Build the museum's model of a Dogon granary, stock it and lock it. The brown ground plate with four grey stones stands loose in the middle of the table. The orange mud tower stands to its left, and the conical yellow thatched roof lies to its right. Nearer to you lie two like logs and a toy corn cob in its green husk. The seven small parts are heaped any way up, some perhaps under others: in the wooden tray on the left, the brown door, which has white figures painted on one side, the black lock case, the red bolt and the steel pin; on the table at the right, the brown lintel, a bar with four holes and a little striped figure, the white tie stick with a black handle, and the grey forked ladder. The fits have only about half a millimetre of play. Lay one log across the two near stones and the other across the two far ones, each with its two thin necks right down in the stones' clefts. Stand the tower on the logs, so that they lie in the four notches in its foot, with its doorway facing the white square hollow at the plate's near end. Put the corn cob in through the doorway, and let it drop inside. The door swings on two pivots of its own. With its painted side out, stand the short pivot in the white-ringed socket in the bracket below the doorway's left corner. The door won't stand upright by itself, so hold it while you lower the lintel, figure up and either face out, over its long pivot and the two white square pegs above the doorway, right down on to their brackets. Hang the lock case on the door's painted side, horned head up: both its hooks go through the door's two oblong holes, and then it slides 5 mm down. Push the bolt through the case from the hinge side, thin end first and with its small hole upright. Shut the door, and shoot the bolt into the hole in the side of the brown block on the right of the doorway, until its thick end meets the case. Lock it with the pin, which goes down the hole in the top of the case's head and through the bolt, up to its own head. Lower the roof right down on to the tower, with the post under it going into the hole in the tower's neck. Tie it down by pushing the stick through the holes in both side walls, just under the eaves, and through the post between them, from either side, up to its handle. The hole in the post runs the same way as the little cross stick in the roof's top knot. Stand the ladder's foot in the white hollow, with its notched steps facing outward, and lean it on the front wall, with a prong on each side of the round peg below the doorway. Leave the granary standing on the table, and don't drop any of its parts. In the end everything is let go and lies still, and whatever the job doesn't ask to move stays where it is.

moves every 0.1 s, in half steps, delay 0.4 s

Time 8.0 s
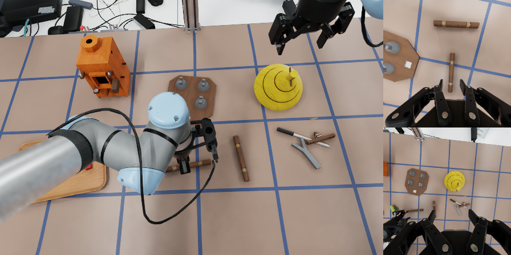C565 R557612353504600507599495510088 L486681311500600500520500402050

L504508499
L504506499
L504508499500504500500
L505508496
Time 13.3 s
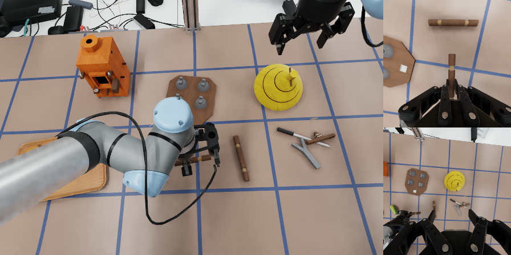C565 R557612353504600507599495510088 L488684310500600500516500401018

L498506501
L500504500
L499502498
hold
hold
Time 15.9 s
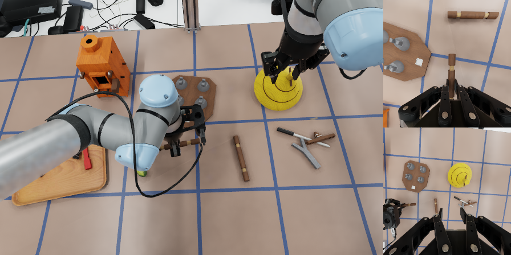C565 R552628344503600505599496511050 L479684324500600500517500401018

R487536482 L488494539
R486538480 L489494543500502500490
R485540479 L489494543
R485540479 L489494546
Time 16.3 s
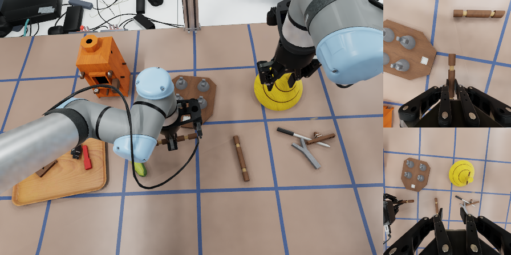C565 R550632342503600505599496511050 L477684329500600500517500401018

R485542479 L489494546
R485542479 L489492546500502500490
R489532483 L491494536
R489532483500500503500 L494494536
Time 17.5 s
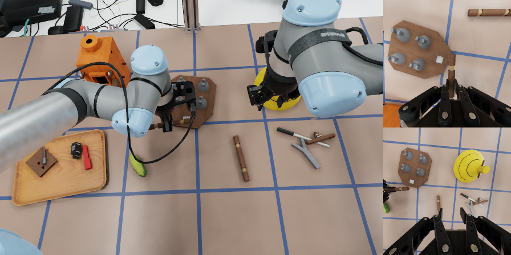C565 R545646336502600504599498511050 L474682343500600499515499401018

R489534483 L500494537500504500490
R487536482 L502494537
R486538480 L502494540500506500490
R483542480 L503494544502506499490
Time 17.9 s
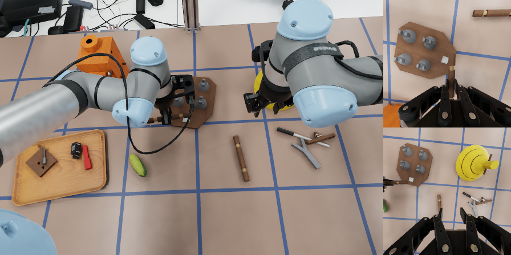C565 R544650333501600504599498512050 L473681348499600499513499401018

R485542479497498500500 L504494546502506499490
R485544479 L504494546502506499490
R485544479 L506492547
R485544479 L506492547500506500490
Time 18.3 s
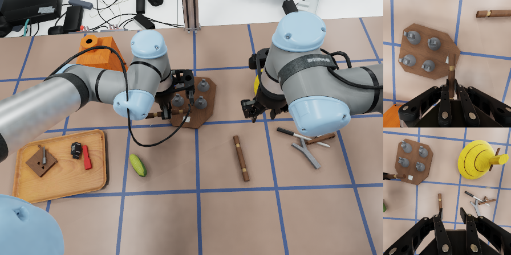C565 R542654331501600503599498512050 L473680352499600499512499401018

R489534483 L504494536
R489534483 L507494536
R487536482 L508494538500506500490
R486538480498500501500 L511494541500506500490
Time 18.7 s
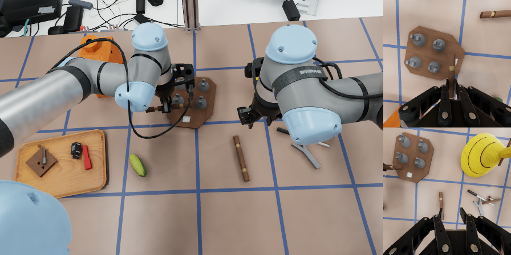C565 R541659329501600503599498513050 L473680357500600499509499400018

R485542479 L512494542500506500490
R485542479 L513494544500508500490
R485544479 L513494544500508500490
R485544479498498501500 L514494545500508500490
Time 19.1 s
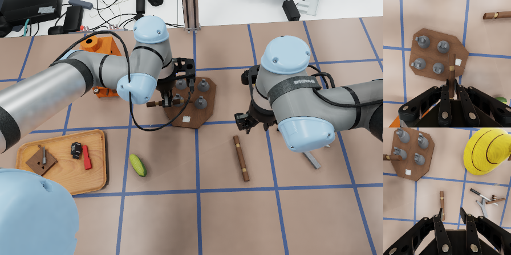C565 R539664327501600502599498513050 L474679362500600499507499400018

R485544479 L516494544500508500490
R487534482 L513494534
R487534482 L515494534
R487534482 L517494533502506499490
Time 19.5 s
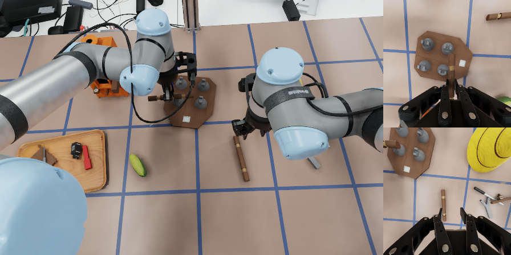C565 R538668324501600502599499513050 L475679367500600499504499400018

R488538479 L521496535502506499490
R486540477498498501500 L524496538502508499490
R485542476 L525496539500508500490
R485542476 L526494541500510500490
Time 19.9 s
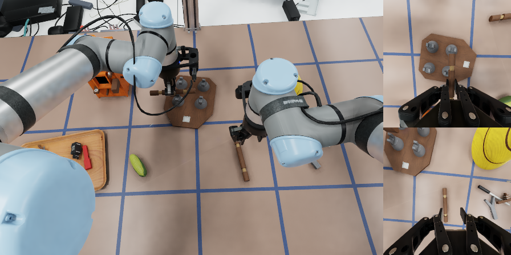C565 R536673322501600501599499514050 L477678371499600499502499400018

R485544476 L526494541500510500490
R485544476 L526494541500510500490
R487534482498498501500 L520496530500506500490
R491524486 L524498529500506500490
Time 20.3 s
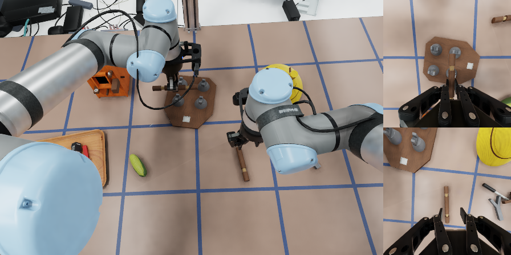C565 R535677320500600501599500515050 L479678375500600499499499400018

R494514492 L527498529500508500490
R496508495 L531498531502508499490
R499504498 L535498533502510499490
L537498535502510499490
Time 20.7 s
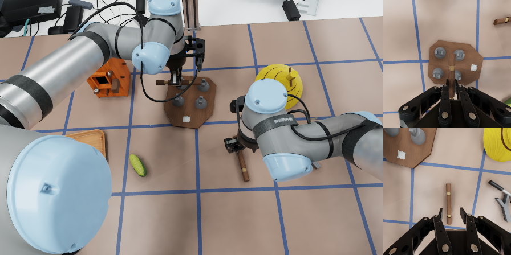C565 R533682317500600501599500515050 L482677380500600499495499400018

L537498535500510500490
L535498533500510500490
L533498530500510500490
L526506522500508500490
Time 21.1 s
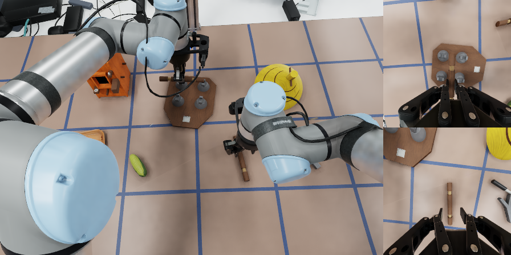C565 R532683316500600500599500516050 L485677383500600499492499400018

L520514517
L515520511
L512522508
L511522507
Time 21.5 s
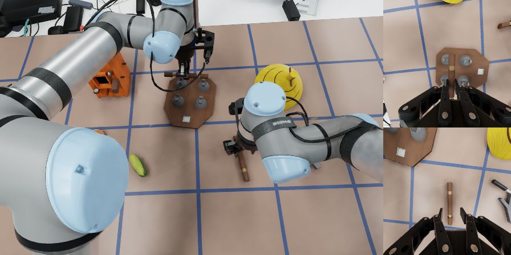C565 R532683316500600500599500516050 L489677387500600499488499401018

L511520507
L509520505
L508518506502502499490
L508516506
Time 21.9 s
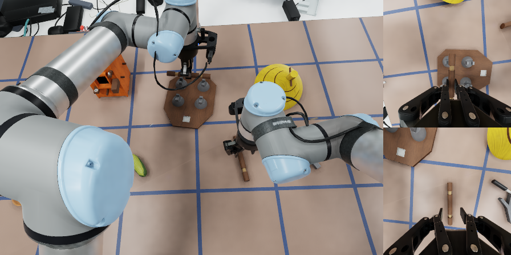C565 R532683316500600500599500516050 L490679389500600499486499401018

L507514505
L508514504
L507512502
L507512502
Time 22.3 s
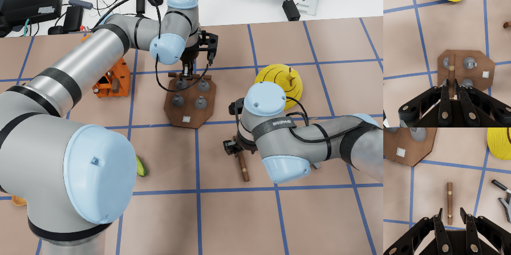C565 R532683316500600500599500516050 L491681389500600499486499401018

L506510501
L506510501
L507508502500502500490
L507508502
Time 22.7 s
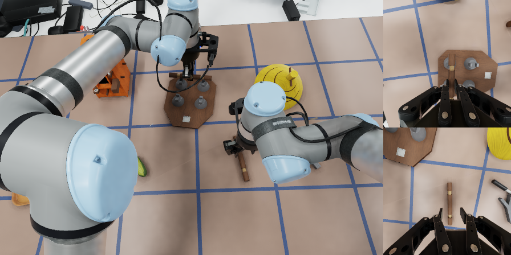C565 R532683316500600500599500516050 L492683390500600500486500401018

L505510503
L505508503
L505508503
L505508503
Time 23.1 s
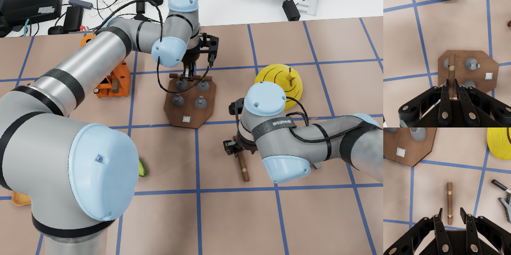C565 R532683316500600500599500516050 L492684390500600500485500401018

L505506503
L505506503
L504504502
L504504502
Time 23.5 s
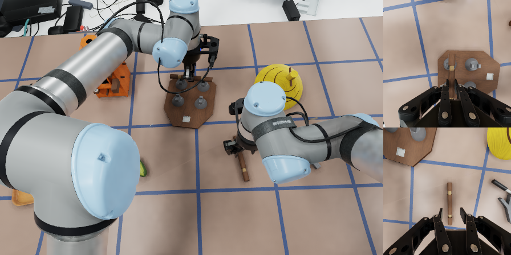C565 R532684316500600500599500516050 L492685390500600499485499401018

L504502502
hold
hold
hold
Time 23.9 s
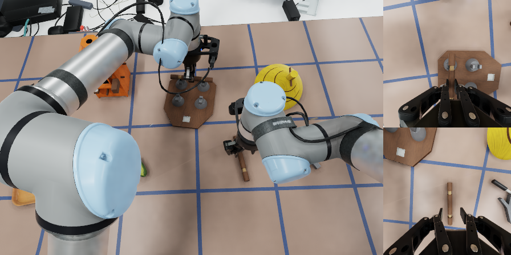C565 R532683316500600500599500516050 L493686390500600499485499401018

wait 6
L497504500
L497506500
L496510501
L496510501
L496512501
L497512500
L497512500
L496512498
L496512498
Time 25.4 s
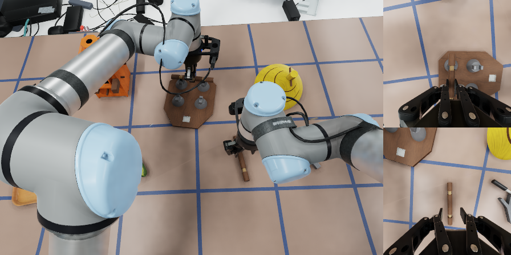C565 R532683316500600500599500516050 L493687391500600500485500401018

L496512498
L496510498
L496510498
L499510498
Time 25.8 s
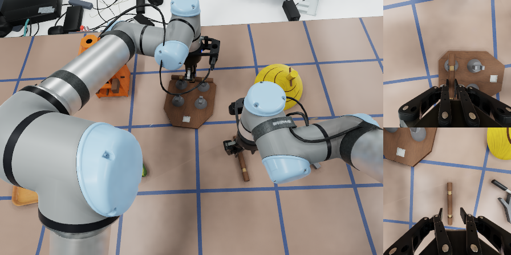C565 R532683316500600500599500516050 L493688391500600500485500401018

L499510498
L499512498
L499512498
L497512497
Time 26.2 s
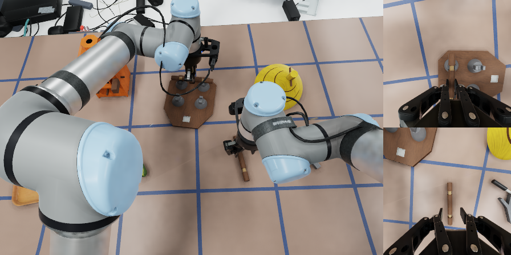C565 R532683316500600500599500516050 L493689391500600500485500401018

L497512497
L497508497
L496506498
L497504500
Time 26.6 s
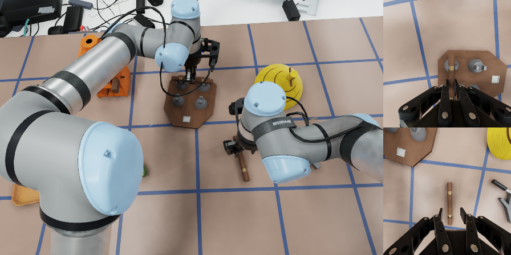C565 R532683316500600500599500516050 L493690391500600500485500401018

L497504500
L497504500
hold
hold
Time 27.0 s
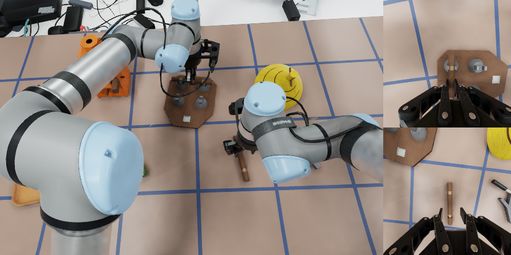C565 R532683316500600500599500516050 L493691391500600500485500401018

hold
L499502498499502498514
L499502498499502498512
L499500498499500498512
L499500498500500500512
L502500499500500500509
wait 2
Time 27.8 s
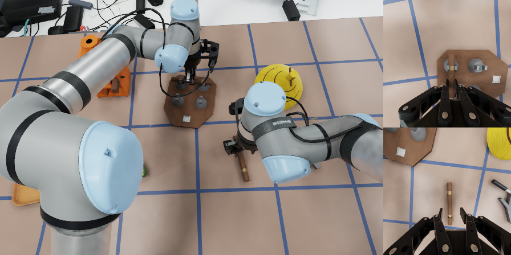C565 R532683316500600500599500516050 L493691391500600500484500401019

hold
hold
hold
hold
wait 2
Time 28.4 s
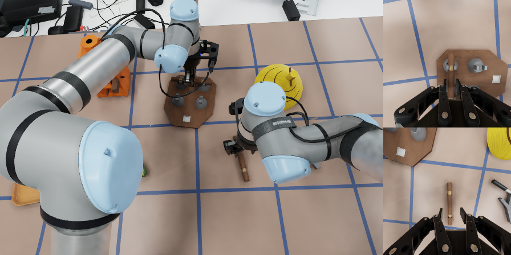C565 R532683316500600500599500516050 L492691390500600499484499401030

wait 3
R499512498499500498484 L498488501
R499524498499500498484 L498478501
R499536498499500498484 L497466500
R497544497 L497458500
R499544496 L497460500
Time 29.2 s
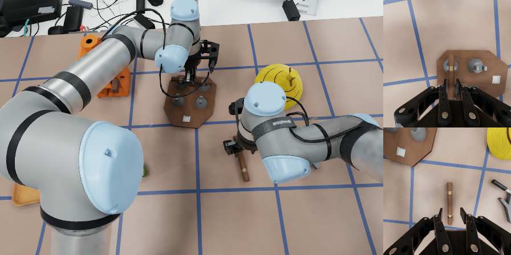C565 R532683316500600500599500516050 L493691390500600500484500401030

R499544496 L497458500
R499542496 L498456501
R499542496 L498454501
R499542496 L498450501
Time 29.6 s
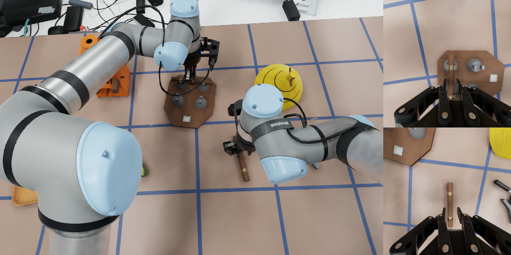C565 R532687317500600500599500516034 L493688390500600500484500401030

R500536497 L499460498
R502534496 L499470498
R502534496 L499482498
R502526496 L499490498
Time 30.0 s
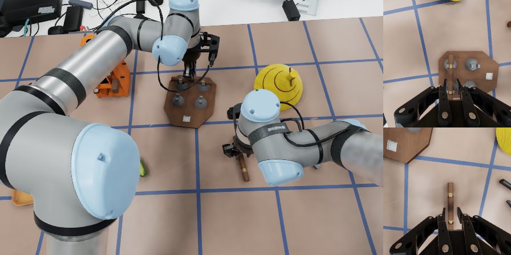C565 R532691317500600500599500516034 L493683391500600500484500401030

R502520496 L500494500
R500512497
R500508497
R500506497497500500466
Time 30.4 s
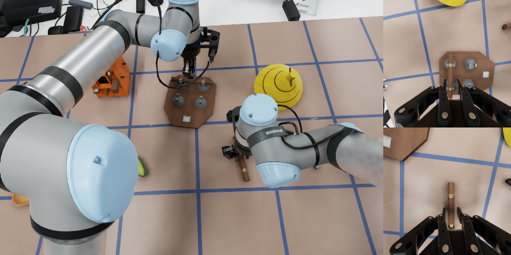C565 R532695316500600500599500516034 L493679391500600500484500401030

R500504497497500500466
R500504497497500500466
hold
R500500500500500500481
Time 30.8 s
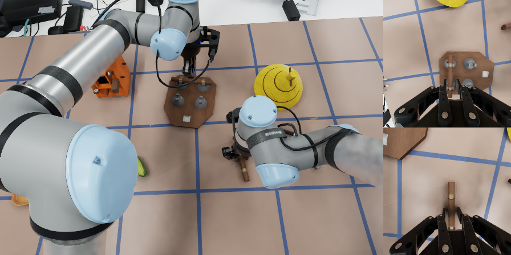C565 R532697316500600500599500516034 L493679391500600500484500401030

R500500500500500500483
R502500499500500500483
R502500499500500500483
hold
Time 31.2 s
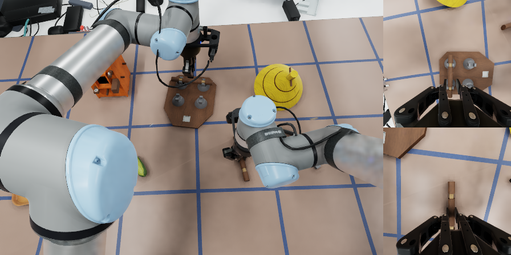C565 R532697316500600499599500516018 L493678391500600500484500401030

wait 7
R500490500
R500482500
R502474499
R500466503
R500464503
R500466503
R500470503
R500474503
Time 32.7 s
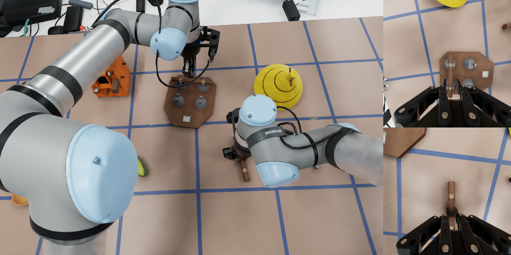C565 R532696316500600498599500516018 L493678391500600500484500401030

R500476503
R498476501
R498478501
R498478501
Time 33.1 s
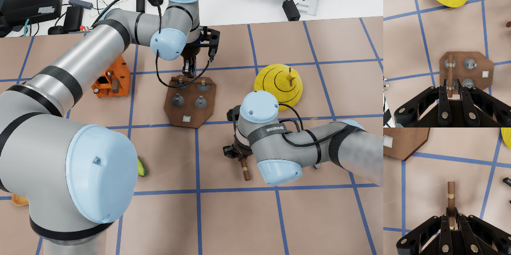C565 R532692316500600498599500516018 L493678391500600500484500401030

R498480501
R498482501
R500484503
R500484503
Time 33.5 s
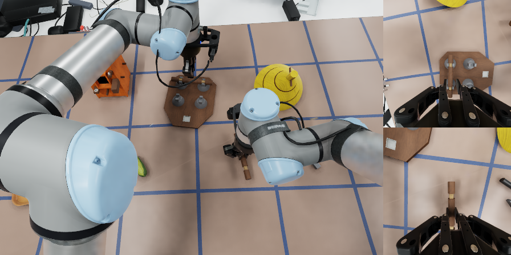C565 R532690316500600498599500516018 L493678391500600500484500401030

R501486502
R501486502
R501486502
R500486503
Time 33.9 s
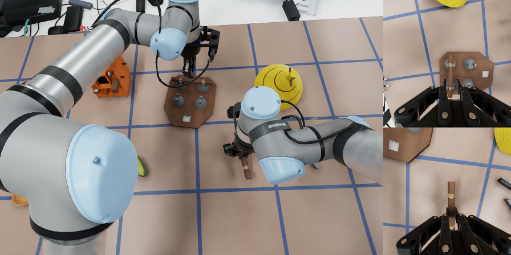C565 R532688316500600498599500516018 L493678391500600500484500401030

R500486503
R500488503
R498488501
R498488501
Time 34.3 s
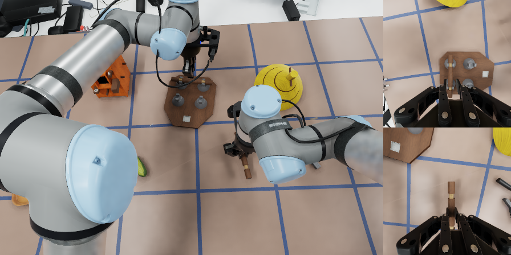C565 R532687316500600498599500516018 L493678391500600500484500401030

R498488501
R500488503
R500490503
R500490503
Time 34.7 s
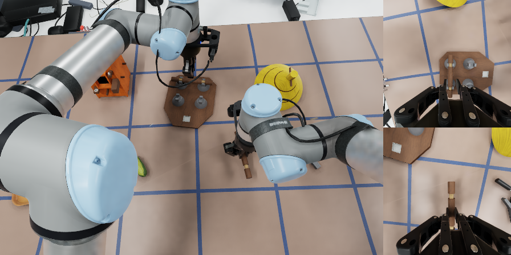C565 R532686316500600498599500516018 L493678391500600500484500401030

R498492501
R500494500
R500494500
R500496500
